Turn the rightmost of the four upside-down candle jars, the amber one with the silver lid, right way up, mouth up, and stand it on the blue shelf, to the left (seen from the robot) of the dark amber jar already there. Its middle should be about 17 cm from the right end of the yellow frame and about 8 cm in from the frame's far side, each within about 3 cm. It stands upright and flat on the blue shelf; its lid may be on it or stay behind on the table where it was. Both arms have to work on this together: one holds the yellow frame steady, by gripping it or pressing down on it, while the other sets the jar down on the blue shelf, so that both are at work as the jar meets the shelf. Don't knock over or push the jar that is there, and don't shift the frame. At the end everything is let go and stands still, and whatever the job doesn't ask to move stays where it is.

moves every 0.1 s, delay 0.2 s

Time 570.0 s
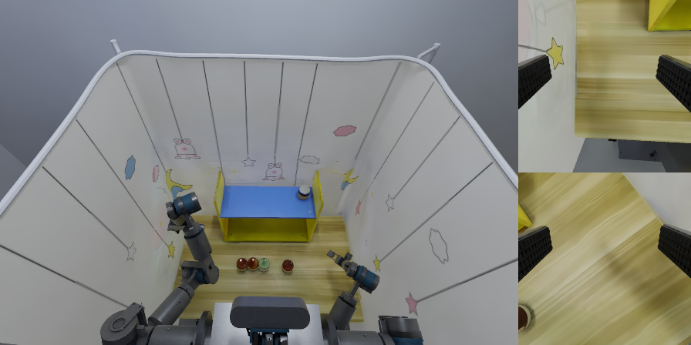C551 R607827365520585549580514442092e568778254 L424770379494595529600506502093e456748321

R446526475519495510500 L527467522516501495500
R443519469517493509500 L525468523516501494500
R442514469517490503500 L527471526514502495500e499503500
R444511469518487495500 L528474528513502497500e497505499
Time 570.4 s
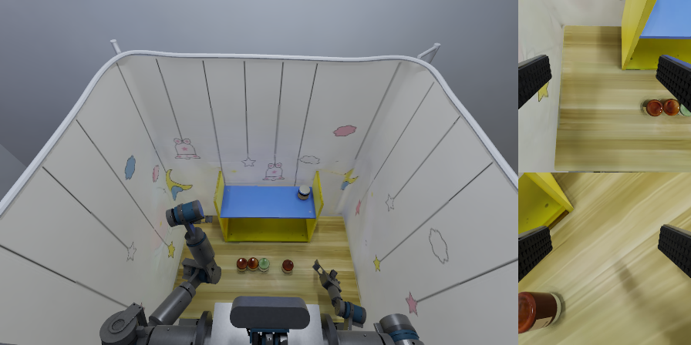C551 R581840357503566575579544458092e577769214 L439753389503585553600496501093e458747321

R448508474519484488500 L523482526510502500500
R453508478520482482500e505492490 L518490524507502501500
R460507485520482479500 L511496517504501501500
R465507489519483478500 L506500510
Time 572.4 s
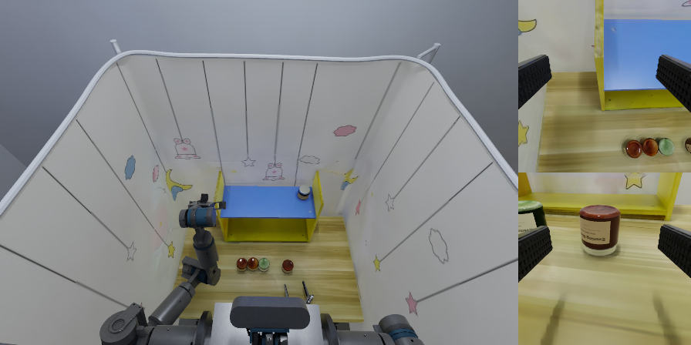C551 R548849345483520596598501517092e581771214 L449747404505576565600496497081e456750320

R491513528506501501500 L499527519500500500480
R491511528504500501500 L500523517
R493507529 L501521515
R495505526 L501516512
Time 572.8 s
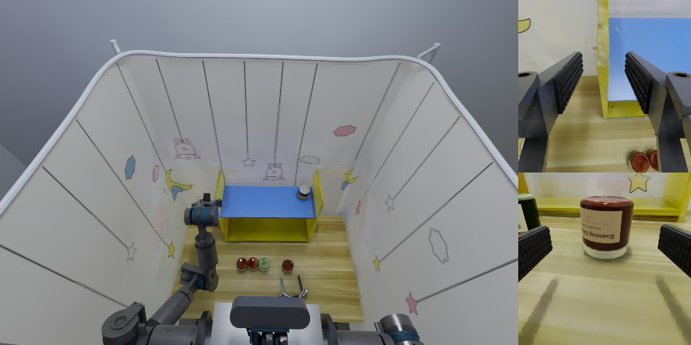C551 R544856358483513598599500517092e579779230 L449759413505576565600497497041e454756316

R496503524 L500512510
R496502518 L500506505e505499496
R497501514 Le507497497
R499501507500500500460e505504508 L501501500500500500460
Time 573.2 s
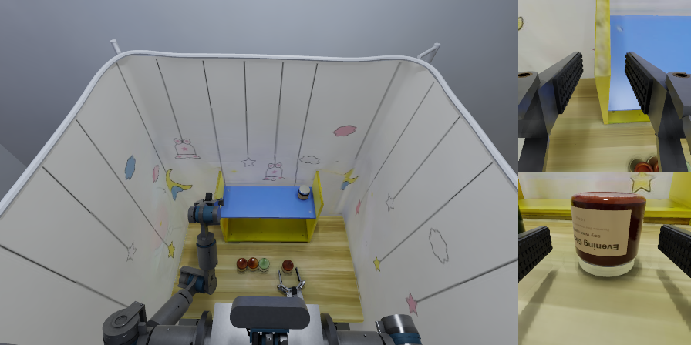C551 R543857367483512598599501517092e578782238 L448764416505576565600496497041e453758315

R500500502501500500460e505503503 L500500500500500500460
R498499500500500501460 L500500500500500500473
R500500500500500500460 L500500500500500500487
R500500500500500500460 L500500500500500500487
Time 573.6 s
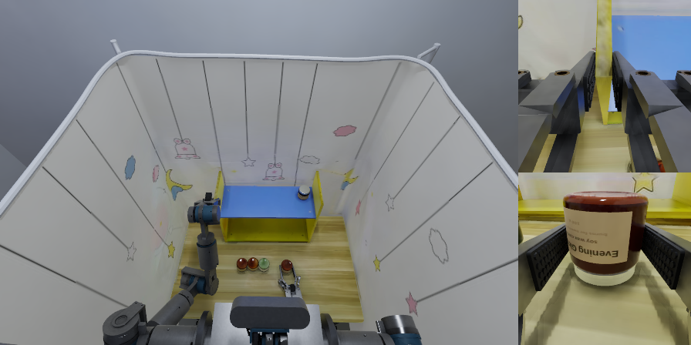C551 R542857369483512598599501516061e579783240 L449764416505576565600496497014e455757314

R500500500500500500460 L500500500500500500487
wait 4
R500496500
R500491500
R500482501
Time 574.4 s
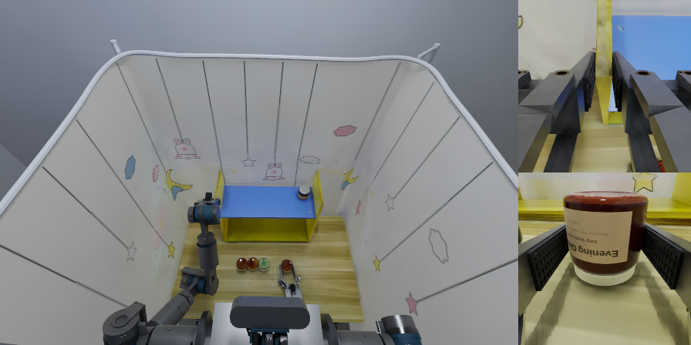C551 R543856369484512598599501516061e579782238 L449764416505576565600496497014e455757314

R500474502
R500475507501498490490
R500480512501496480490
R499472516502495473490
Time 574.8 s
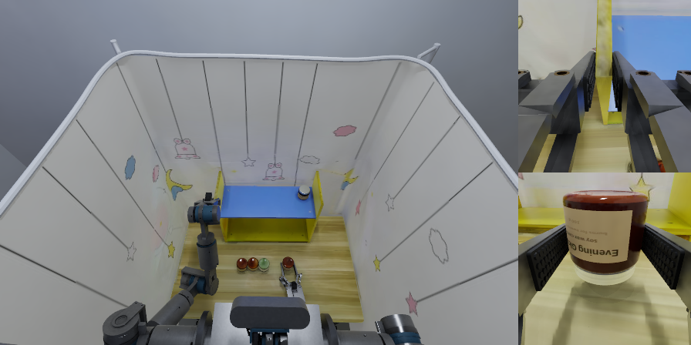C551 R543848371484513598598494517061e578780232 L449764416505576565600496497014e455757314

R498463518502494467490
R495458515502494466490e499493485
R493453514503495467490
R491454511503495468490
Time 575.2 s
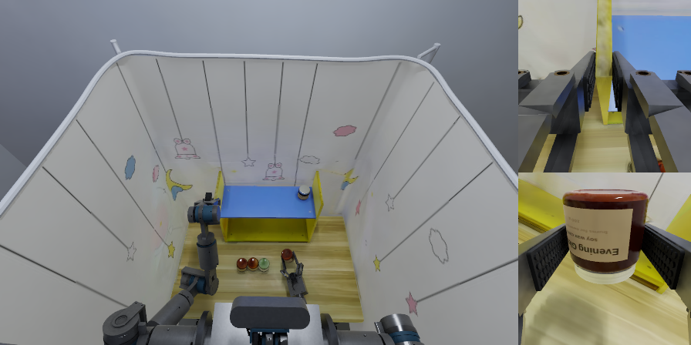C551 R543833378483519597582448525061e578778226 L449764416505576565600496497014e455757314

R491452510503495468490
R490451510503496467490
R489451510502496467490
R489451511502496468490
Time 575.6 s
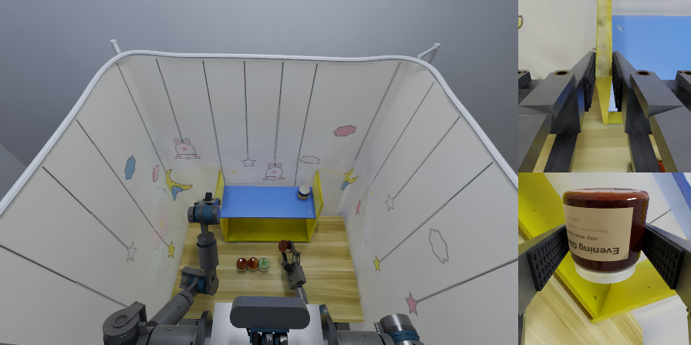C551 R539813383486524596544414527061e577777225 L449764416505576565600496497014e455757314

R488451513503495468490
R490454516502495467490
R491455519502496467490e501517550
R492459523502495467490e501515558
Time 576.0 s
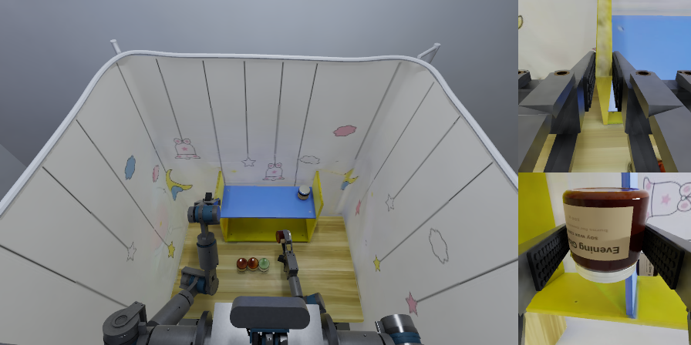C551 R534790390493528596486405527061e578782238 L449764416505576565600496497014e455757314

R493461527502494466490
R496468533502495467490
R499474537502495467490e502501567
R502481543502494467490e514499572
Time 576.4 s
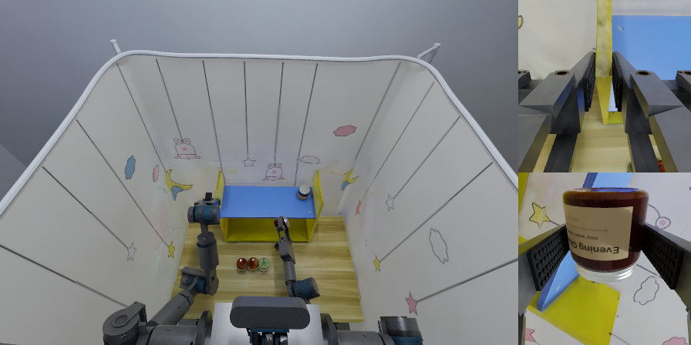C551 R531776400499528596443421522061e578785259 L449764416505576565600496497014e455757314

R506486549503494467490
R510496553502495469490
R511502555502494470490
R512505551502495475490e525487549
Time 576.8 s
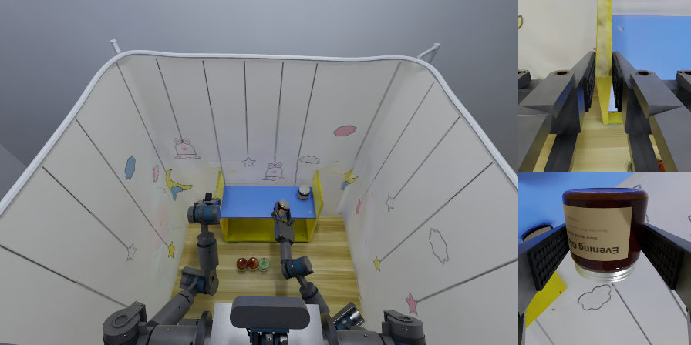C551 R533771420503526597410458514061e582783285 L449764416505576565600496497014e455757314

R513509547502496479490e523486542
R511508538502496483490
R509508529501498488490
R506505520501499492490
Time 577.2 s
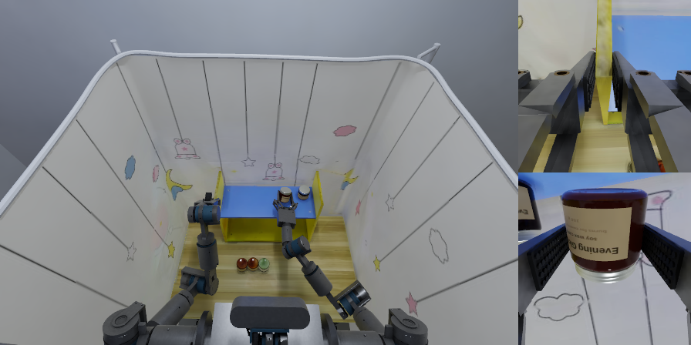C551 R537775440504523597401490506061e589778301 L449764416505576565600496497014e455757314

R504503512501499495490
R502501505
hold
hold
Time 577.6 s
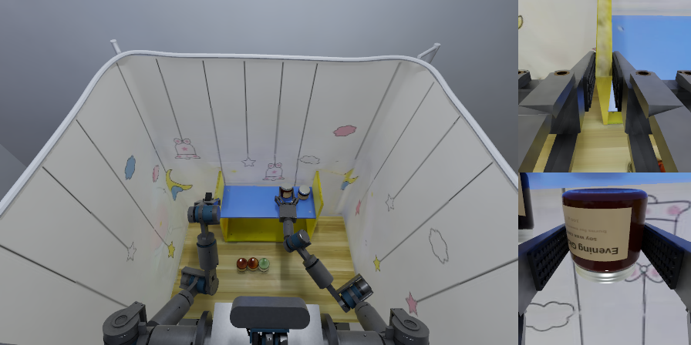C551 R539777446504522598400499505061e591776306 L449764416505576565600496497014e455757314

hold
R500504499500500500507
R501510498
R502512498
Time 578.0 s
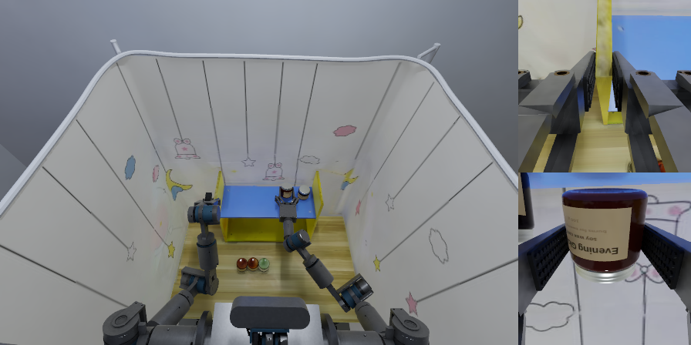C551 R539777446504521598400499504061e591777305 L449764416505576565600496497014e455757314

R502512498
R501510497
R500508496
R500507496
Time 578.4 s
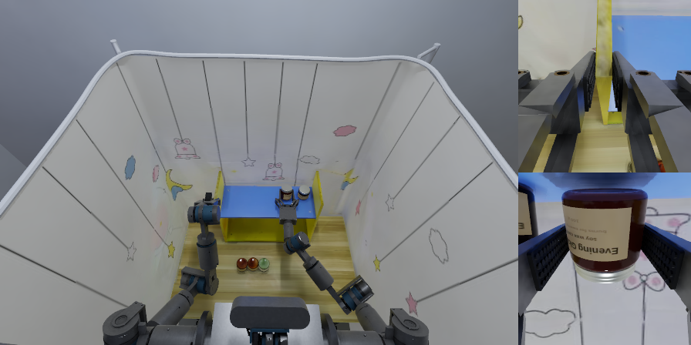C551 R539782445504521598400499504061e592778304 L449764416505576565600496497014e455757314

R500508496
R500508495
R500509495
R500508497
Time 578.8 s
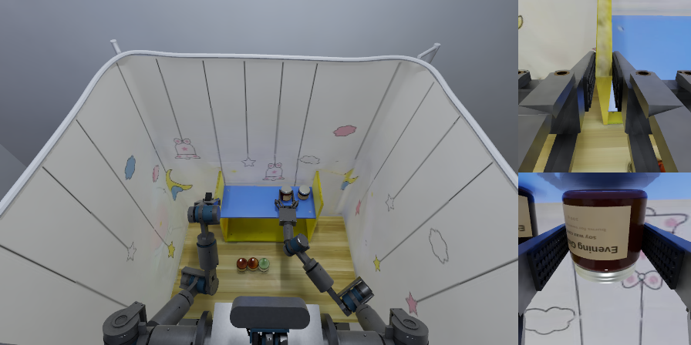C551 R539782443503519598400499504061e592779303 L449764416505576565600496497014e455757314

R501504498
R501503499
hold
hold
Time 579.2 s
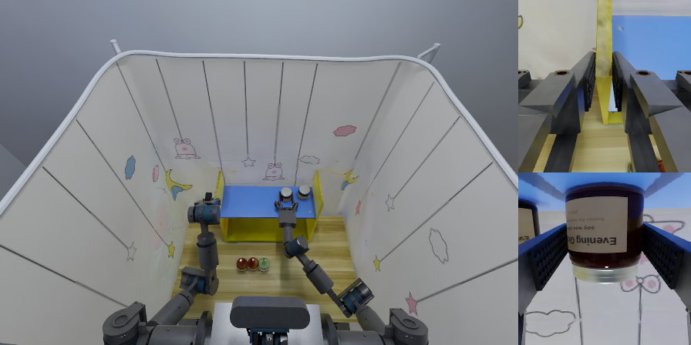C551 R539784442503520598400500504061e593779302 L449764416505576565600496497014e455757314

R500499500500500500519
R500496500500500500519
R500496496500500500514 L500500500500500500538
R501497494 L500500500500500500538
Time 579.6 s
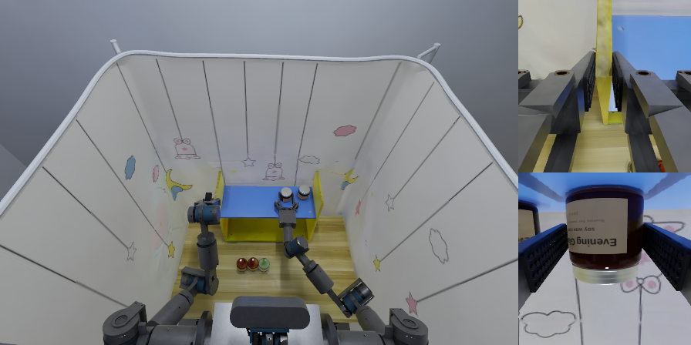C551 R539785442504520598400499504076e593779301 L449764416505576565600496497014e455757314

R500496484 L499497497500500500531
R500495475 L499494495500500500512
R499494465 L499486488
R499492458 L499478481
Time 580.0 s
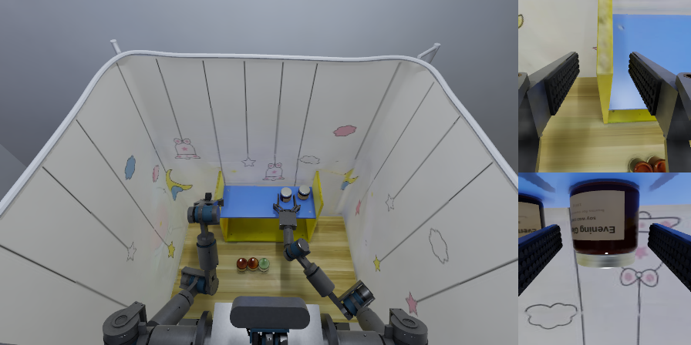C551 R539782436503520598400499504078e594781297 L448763415505576565600496497049e455757315

R500490459 L499473478
R500489461 L498470476
R499491469 L499475480
R499494476 L499482485
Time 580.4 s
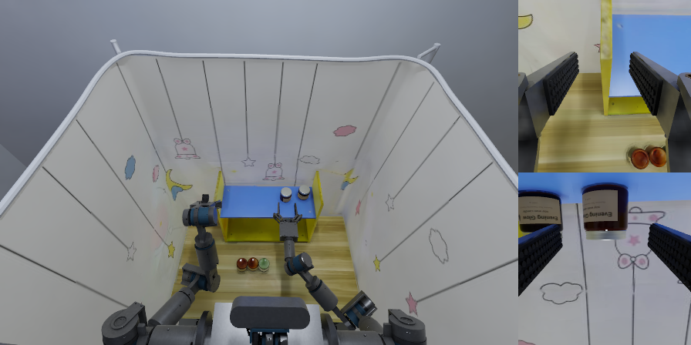C551 R538776417504520598400499504078e595785288 L447751404505576565600496497049e457752317

R500497488 L499491493
R500500497 L500497499e496499504
Le496501503
hold
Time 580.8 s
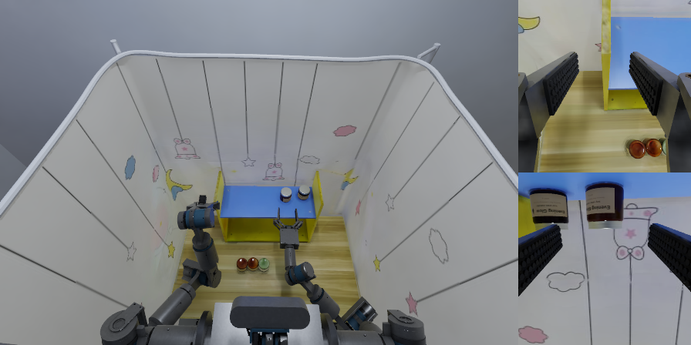C551 R538775412504520598400499504078e595786284 L448747401505576565600496497049e457750319

hold
hold
hold
hold
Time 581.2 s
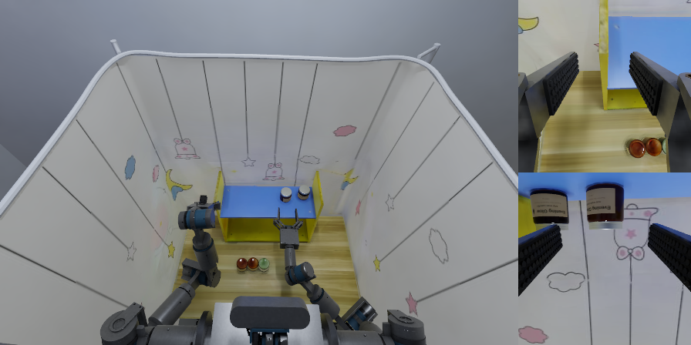C551 R538775412504520598400499504078e595786284 L448747401505576565600496497049e457750320

hold
hold
hold
hold
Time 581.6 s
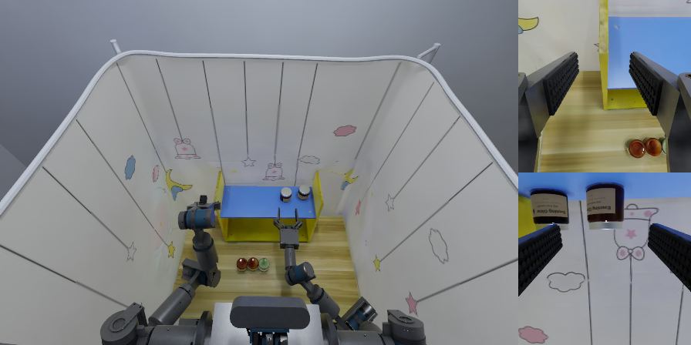C551 R538775412504520598400499504078e595786284 L448747401505576565600496497049e457750320

hold
hold
hold
hold
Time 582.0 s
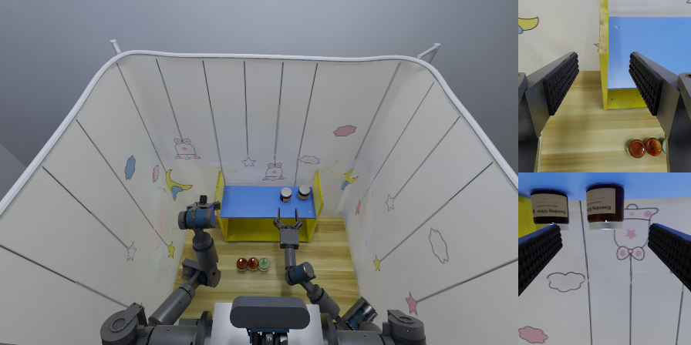C551 R538775412504520598400499504078e595786284 L448747401505576565600496497049e457750320

done
